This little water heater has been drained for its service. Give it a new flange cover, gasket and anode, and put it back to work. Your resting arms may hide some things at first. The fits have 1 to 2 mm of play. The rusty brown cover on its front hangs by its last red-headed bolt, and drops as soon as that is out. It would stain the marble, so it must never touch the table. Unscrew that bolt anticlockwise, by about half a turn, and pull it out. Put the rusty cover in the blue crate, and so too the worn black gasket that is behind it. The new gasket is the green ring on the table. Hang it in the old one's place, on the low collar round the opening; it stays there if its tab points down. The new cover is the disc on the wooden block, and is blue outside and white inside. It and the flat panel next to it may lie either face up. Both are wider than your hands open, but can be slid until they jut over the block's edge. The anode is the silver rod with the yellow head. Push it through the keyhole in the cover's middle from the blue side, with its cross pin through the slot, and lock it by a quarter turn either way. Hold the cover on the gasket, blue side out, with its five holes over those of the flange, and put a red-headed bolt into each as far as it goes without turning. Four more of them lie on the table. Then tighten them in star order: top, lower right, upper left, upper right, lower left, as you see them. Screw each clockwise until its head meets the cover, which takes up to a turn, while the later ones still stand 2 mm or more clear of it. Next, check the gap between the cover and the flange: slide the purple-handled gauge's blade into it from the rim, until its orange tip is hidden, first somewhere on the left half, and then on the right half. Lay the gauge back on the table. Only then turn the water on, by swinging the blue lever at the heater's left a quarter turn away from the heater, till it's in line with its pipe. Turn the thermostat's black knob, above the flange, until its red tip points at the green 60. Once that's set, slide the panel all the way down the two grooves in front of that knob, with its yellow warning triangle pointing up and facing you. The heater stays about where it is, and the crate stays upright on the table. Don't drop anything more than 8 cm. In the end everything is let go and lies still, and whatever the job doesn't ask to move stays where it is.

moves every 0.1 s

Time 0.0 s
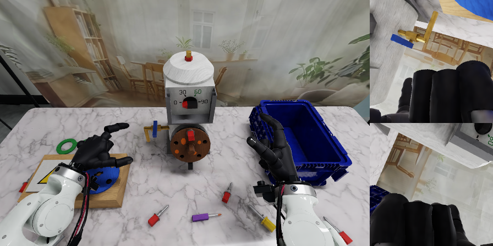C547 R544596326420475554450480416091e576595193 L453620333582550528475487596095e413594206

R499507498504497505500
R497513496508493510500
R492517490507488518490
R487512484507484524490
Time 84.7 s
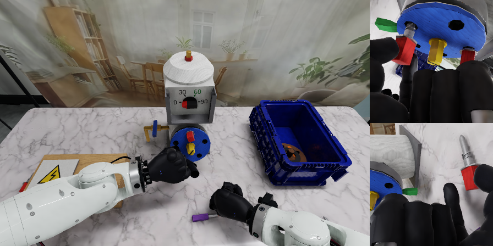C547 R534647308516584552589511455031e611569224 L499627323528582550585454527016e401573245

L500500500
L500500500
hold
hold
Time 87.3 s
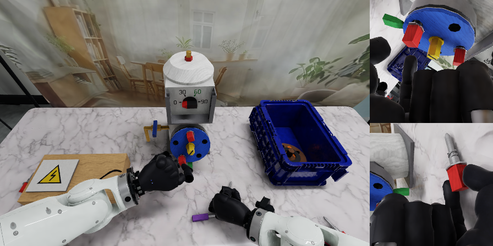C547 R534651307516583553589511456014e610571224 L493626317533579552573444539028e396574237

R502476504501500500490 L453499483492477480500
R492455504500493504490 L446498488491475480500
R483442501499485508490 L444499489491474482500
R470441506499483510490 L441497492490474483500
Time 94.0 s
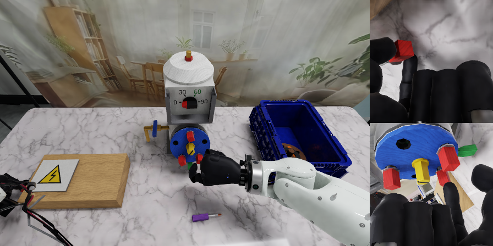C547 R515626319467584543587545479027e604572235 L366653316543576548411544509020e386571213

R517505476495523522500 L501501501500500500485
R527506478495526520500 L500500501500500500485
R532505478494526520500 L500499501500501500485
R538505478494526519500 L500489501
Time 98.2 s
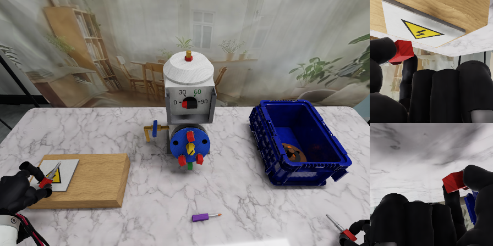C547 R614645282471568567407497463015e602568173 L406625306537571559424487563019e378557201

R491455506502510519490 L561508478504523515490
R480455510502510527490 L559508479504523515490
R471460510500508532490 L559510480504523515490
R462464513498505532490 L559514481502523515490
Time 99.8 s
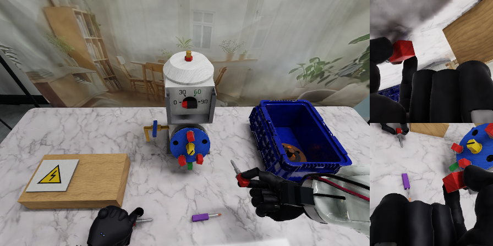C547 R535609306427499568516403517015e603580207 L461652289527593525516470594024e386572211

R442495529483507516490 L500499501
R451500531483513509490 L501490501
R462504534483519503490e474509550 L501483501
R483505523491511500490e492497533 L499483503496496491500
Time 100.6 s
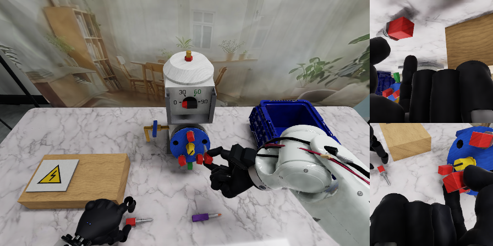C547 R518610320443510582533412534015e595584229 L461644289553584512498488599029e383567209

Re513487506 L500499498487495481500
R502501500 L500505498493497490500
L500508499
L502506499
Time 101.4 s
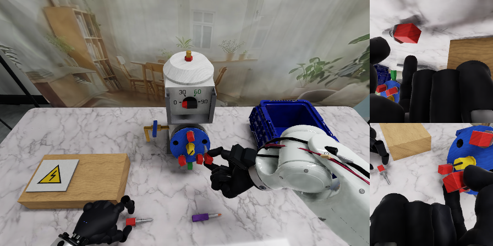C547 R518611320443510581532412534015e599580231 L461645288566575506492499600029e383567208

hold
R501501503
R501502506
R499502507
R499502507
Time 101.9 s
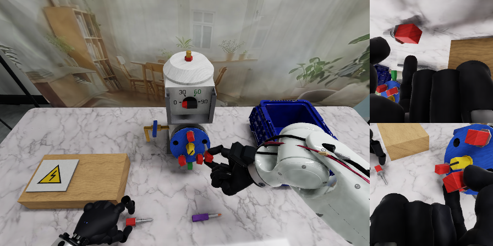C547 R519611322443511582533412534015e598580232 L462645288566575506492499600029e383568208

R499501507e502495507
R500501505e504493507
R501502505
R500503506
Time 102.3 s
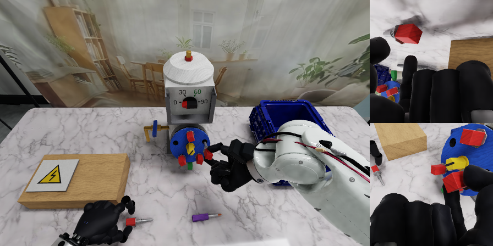C547 R519612324443511582533412534015e598578234 L462645288566575506492500600029e383568208

R499502505
R499502505
R499503506
R499502505
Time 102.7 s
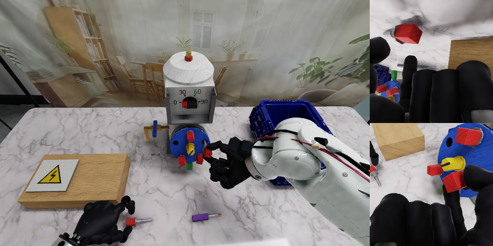C547 R519613327443511582533412534015e597578236 L462645288566575506492500600029e383568208

R499502505
R499502506e500496506
R499502505e501496506
R500502505
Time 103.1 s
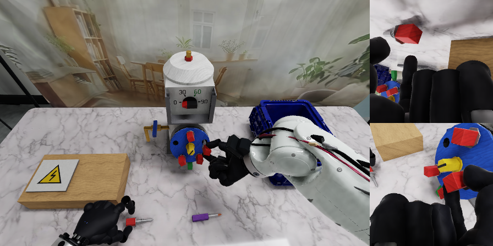C547 R518613329443510582533412534015e597578238 L462645288566575506492500600029e383568208

R500503506
R499502505
R499502505
R499502506
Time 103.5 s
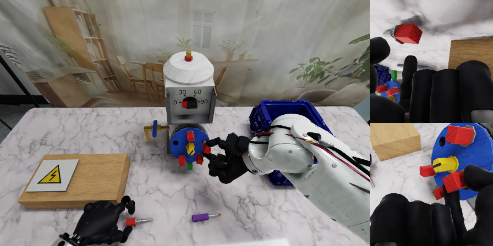C547 R518614331443511582533412534015e596578239 L462645288566575506492500600029e383568208

R499502505
R499502505
R499502506
R499502504
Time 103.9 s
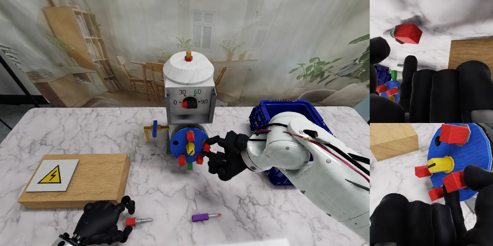C547 R518615333443511582533412534015e595578240 L462645288566575506492500600029e383568208

R499502504
R499502505
R499502505
R499502505
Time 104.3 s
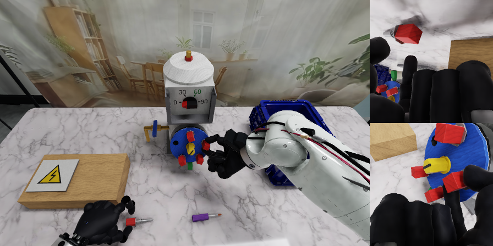C547 R518616335443511582533412534015e593578242 L462645288566575506492500600029e383568208

R499501503
hold
R500500500
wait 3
R500500500500500500521 L502512503500496500500
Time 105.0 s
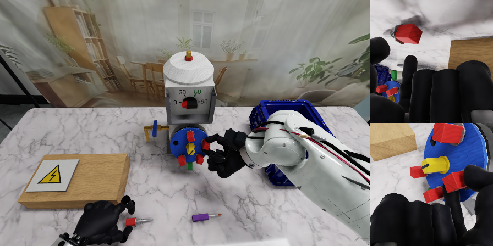C547 R518616336443511582533412534015e593578242 L462646289566575507491499600029e384568208

R500500500500500500521 L504525505500491499500
R500500499500500500512 L503521502499494499500
R500499499 L500512499
R500496491 L498503500500500500470
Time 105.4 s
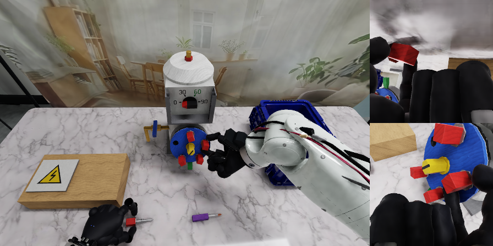C547 R518616336443510582533412534028e593578242 L462652289566575510485500599029e387574207

R501494482500499500500 L499500501501500500470
R505494481505493493500 L500499501501500500489
R509496483509489486500 L501498500500500500489
R511498487514486481500 L500489500500500500489
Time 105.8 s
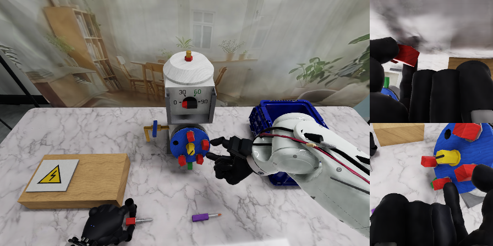C547 R522614329436511576516405527028e599575238 L463651289566575510485500599016e387573207

R512499490518483478500 L499480500
R511500490520484479500 L497473499496496491490
R510500489521485480500 L497470497492492481490
R509503487522487481500 L498471497490490475490
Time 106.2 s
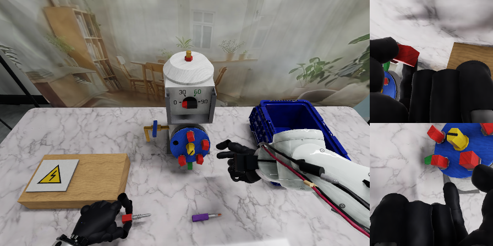C547 R528613327424511565481402495028e605571234 L462641289578562510478512597016e383568205

R510503488523488481500 L499473498487489472490
R509504487523489482500 L502473499486488472490
R508503489524490483500 L504472500486489472490
R507504489525490483500 L507473501484489472490
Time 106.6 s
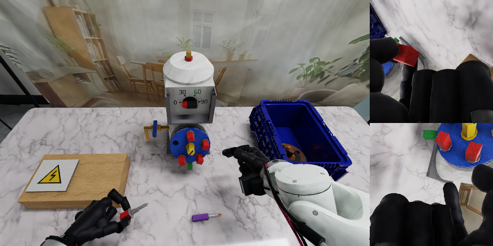C547 R533612324418509557460421454028e611567228 L464630289595526516473544586016e381564202

R508504490525491483500 L507474503483489473490
R508504491525492483500 L511473505483490473490
R509504493525492483500 L511474506482490474490e502503492
R510504494525492482500 L513474508481490474490e505507492
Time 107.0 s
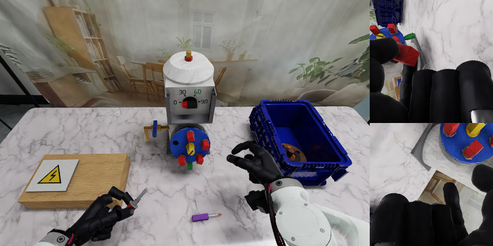C547 R536611322413509549452458423028e613565225 L468620290595494529485575565016e382564200

R510503496526493482500 L515475510481490474490
R509502496525492481500 L517476512480491475490
R508502497524492480500 L518476514478492476490
R508499498524492479500 L520475519477492477490
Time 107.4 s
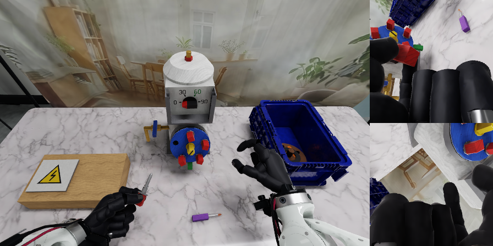C547 R539610321411517543458506410028e613565224 L475613294584474548510594534016e386571200

R508499499524492479500e498504500 L521476522477492479490
R507498499523491478500e498503501 L524478525475492480490
R508499500522491478500 L526480528474492482490
R508497500522491477500 L529485534473491486490
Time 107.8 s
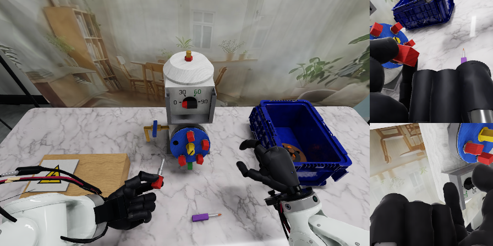C547 R540608320413532538480549415028e613565226 L485607303569477569534594496016e399584208

R508498501521491476500 L532490537471490489490
R507498501520491475500 L528500538474487498490e547520557
R507497502520491474500 L521510539478485506490
R505497501519491474500 L510508525488492504490
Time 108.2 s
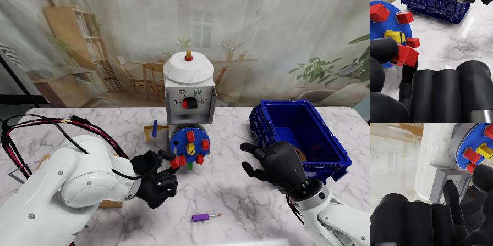C547 R542608319422549538511571431028e614562228 L494610316555503584539588471016e416592226

R505497501518492474500 L501504512497498501490e492490518
R504498502518492473500 L495505504e480487511
R504498502518491473500 L495503502
R504498502517492473500 L498501500
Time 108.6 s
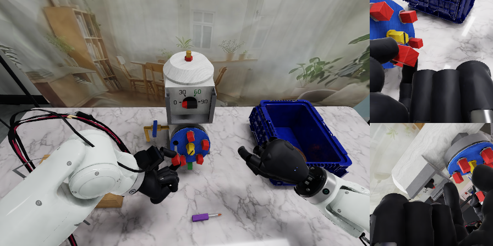C547 R543608319440566544549575455028e616556230 L494611318553505584539587470016e413589231

R504499502517493473500 Le488491507
R501500502517493474500 Le485488509
R501501502518493474500 L497500501
R502503502518494474500
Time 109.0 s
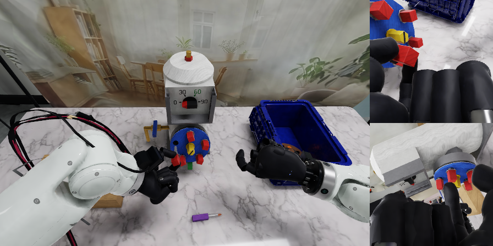C547 R545610320467573560584552483028e619550230 L494611318553506584539587470016e409586234

R502504502518496475500
R501503502514498482500 Le489490507
R501502501509498489500 Le488488509
R500502500504499495500e500503497 L498500501
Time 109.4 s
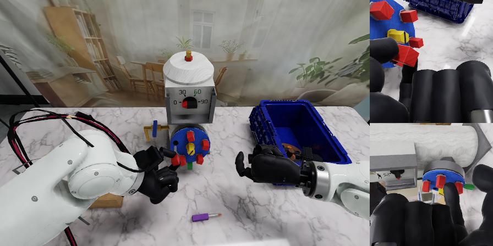C547 R546611321482567572594532493028e620547230 L494611318553506584539587470016e406584235

Re500504497
hold
hold
hold
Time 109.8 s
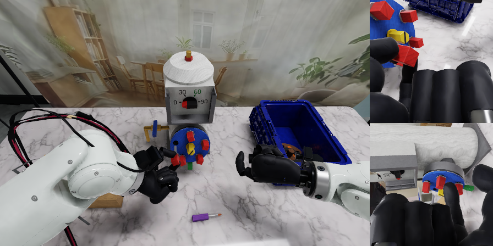C547 R547611321483567572595532493028e620548229 L494611318553506584539587470016e406583236

R498500499
hold
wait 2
L500501503
L500502506
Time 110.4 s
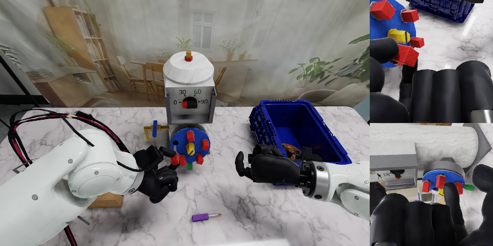C547 R546611321483567572595532493028e620548229 L494611319553506585539587470016e406583236

L500503507
L501503507e497493508
L501503507e496492510
L499502506
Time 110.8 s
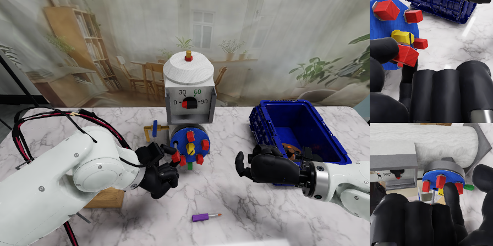C547 R546611321483567572595532493028e620548229 L494612322553505584539587470016e406581239

L499502505
L500503506
L501502504
L501502505e498494507
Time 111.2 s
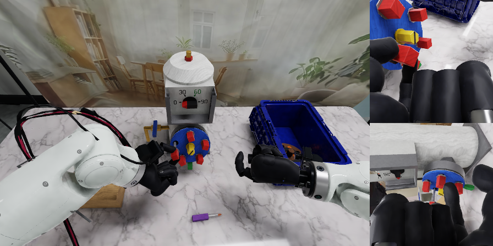C547 R546611321483567572595532493028e620548229 L493613324553506585539587470016e406581240

L501502506e498493508
L498502506
L499502505
L500503506
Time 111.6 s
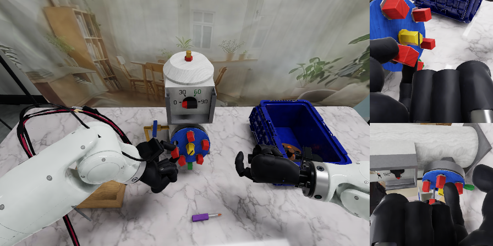C547 R546611321483567572595532493028e620548229 L493613326553506585539587470016e405579242

L501502505
L501502505
L501502506
L501502505
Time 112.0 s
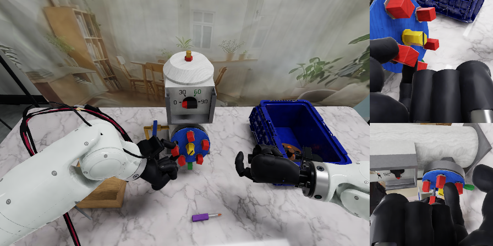C547 R546611321483567572595532493028e620548229 L493614328553506585539587470016e406579243

L501502505
L501502506e500496506
L500502505e500495506
L499502506
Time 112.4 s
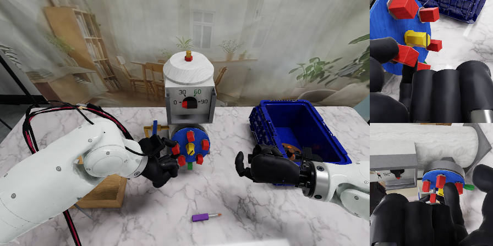C547 R546611321483567572595532493028e620548229 L493615330553506584539587470016e407578245

L499502507
L500502506
L500502505
L500502506
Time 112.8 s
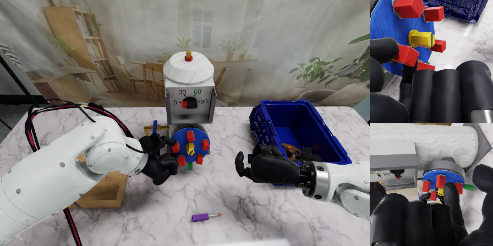C547 R546611321483567572595532493028e620548229 L493616332553506584539587470016e408578246

L500502506
L500501506
L500501504
L500500500
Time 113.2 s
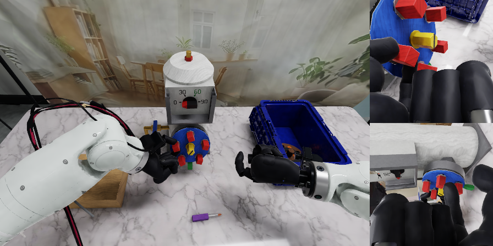C547 R546611321483567572595532493028e620548229 L494616333554506584539587469015e408578247

hold
hold
hold
hold
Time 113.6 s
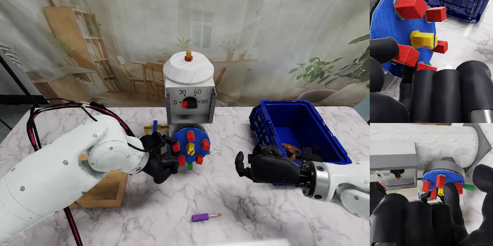C547 R546611321483567572595532493028e620548229 L494616333553506584539587470015e408578246

L500500500500501500521
L500499499500501500521
L499498489500501500513
L499498479
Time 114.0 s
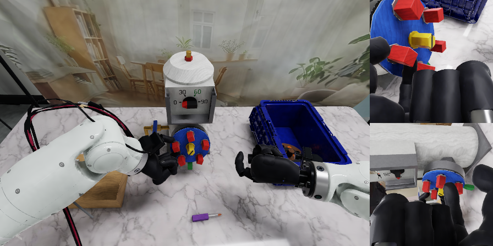C547 R546611321483567572595532493028e620548229 L493615331554505584539587470029e406578244

L495502473509506499500
L491503471519512498500
L490507471525514500500
L492505475528514502500
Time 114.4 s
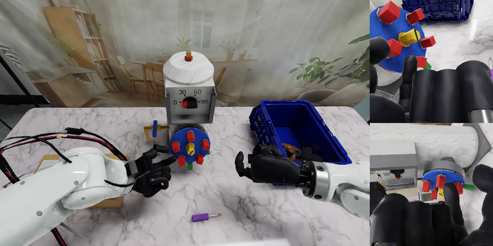C547 R546611321483567572595532493028e620548229 L490614322567478571536593495029e396576234

L495503477529514504500
L495501481530513505500
L497500484529511507500
L496501487529510509500
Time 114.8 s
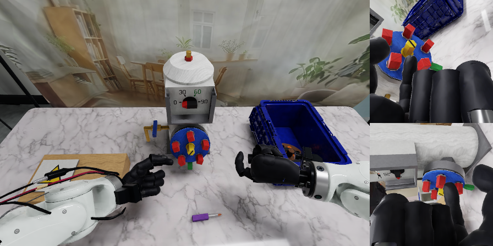C547 R546611321483567572595532493028e620548229 L489611316580458542530589533029e391573227

L497500489530509511500e497500491
L497500491530508513500e499501493
L499498493529507513500
L499498495529506515500
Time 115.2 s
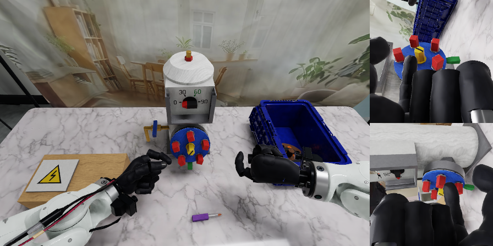C547 R546611321483567572595532493028e620548229 L488609313592463511520570569029e390573225

L499497497529506516500
L500496499529505516500
L501497501528504517500
L502497501528504518500
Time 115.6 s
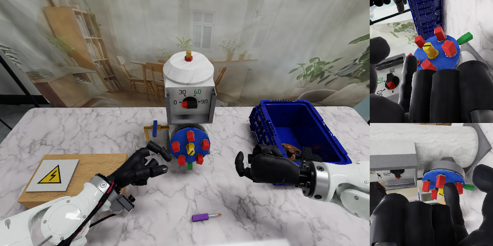C547 R546611321483567572595532493028e620548229 L489607312598484494513542590029e389572227

L503495502528504519500
L504495503528503519500
L505496505528502519500e503502504
L506497506527501519500e504503504
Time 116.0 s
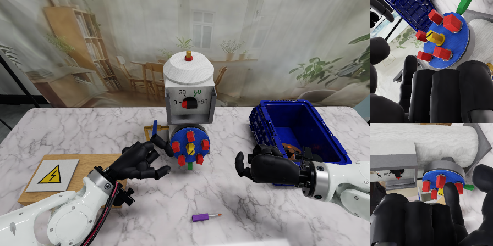C547 R546611321483567572595532493028e620548229 L491605313597522489512498599029e390572229

L507496507527500519500
L508497507528500520500
L510497508528499520500
L511498508527499520500
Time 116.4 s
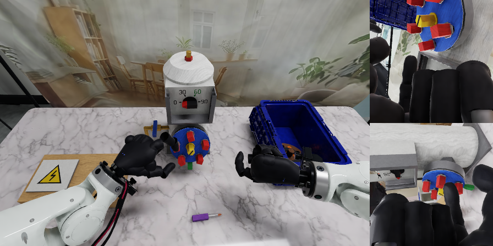C547 R546611321483567572595532493028e620548229 L494604316585553506518462591029e392572233

L513499509526498520500
L513500511527496520500
L515501512527496519500
L516503513526495519500
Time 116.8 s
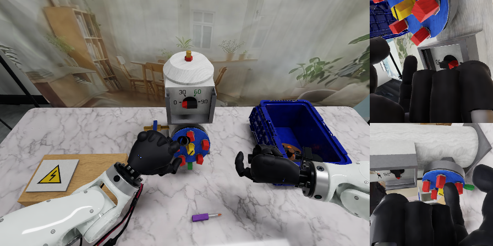C547 R546611321483567572595532493028e620548229 L499605321564568536529435570029e396573238

L517504515527493519500e520511513
L519505515527492519500e524513514
L518505517525489518500
L517504519525488517500
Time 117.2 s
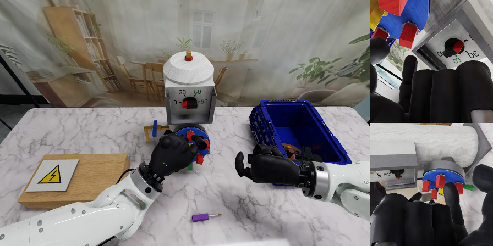C547 R546611321483567572595532493028e620548229 L505606328537561570542422546029e404577243

L510502515515493509500
L502503511504498502500
L498501507e504506496
L500499503e502505495
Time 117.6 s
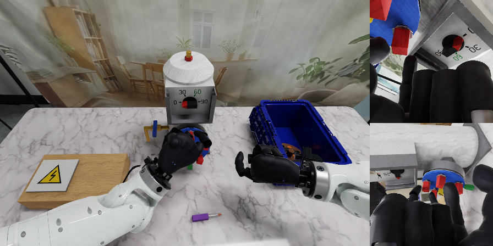C547 R546611321483567572595532493028e620548229 L506606332531556577545420540029e409579246

hold
hold
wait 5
L500495503500508522500
L500490507501516544500
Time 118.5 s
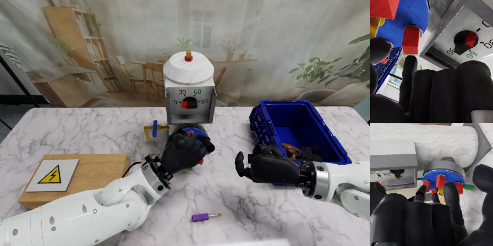C547 R546611321483567572595532493028e620548229 L507608331524565573565434538029e406574248

L495487512502518550500
L497498510500517550500
L498502508500509528500
L500501508501502506500
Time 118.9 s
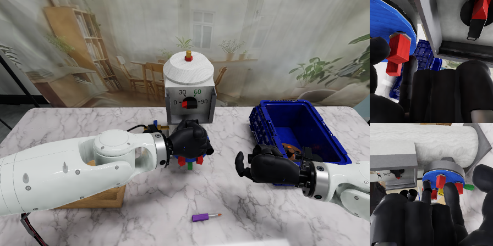C547 R546611321483567572595532493028e620548229 L506608335501572570595477523029e403558259

L499507503499500500487
L499503501499500500487
L501499500500500501478
L501497500501501502483e501502499
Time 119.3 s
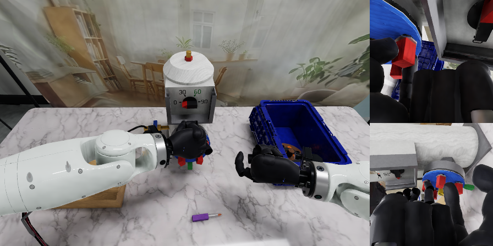C547 R546611321483567572595532493028e620548229 L506610335500572569595478523017e403558259

L502495501501503507488
L503493503501505512488
L504493503501509522488
L504493504501511529490
